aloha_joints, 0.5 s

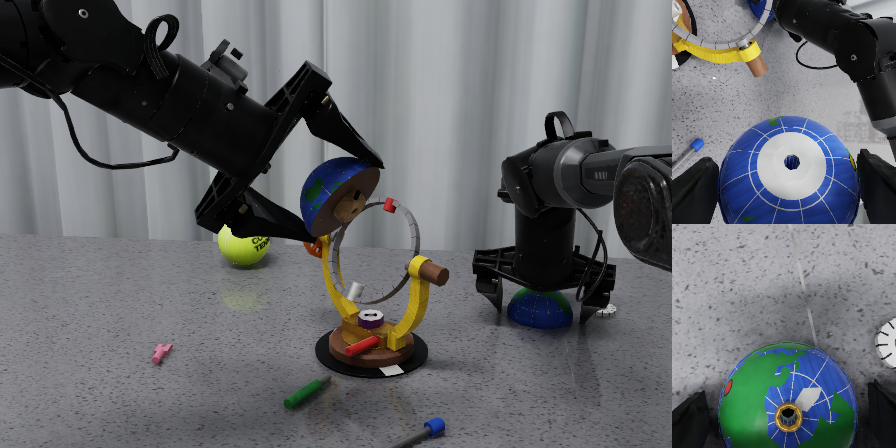R joints 18 123 -103 -20 44 40, 545 -203 14, 54 -10 -84, -18 -98 0, 84. L joints -36 80 -74 -30 38 -37, 291 -2 213, 43 -71 -56, 4 -60 80, 73. Camera -311 -83 391, 94 12 -32, 13 -99 0
[-0.636, 1.398, -1.284, -0.520, 0.664, -0.654, 0.73, 0.314, 2.146, -1.803, -0.346, 0.773, 0.700, 0.85]

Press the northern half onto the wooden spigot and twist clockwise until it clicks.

[-0.636, 1.398, -1.284, -0.520, 0.664, -0.654, 0.33, 0.314, 2.156, -1.816, -0.346, 0.776, 0.700, 0.68]
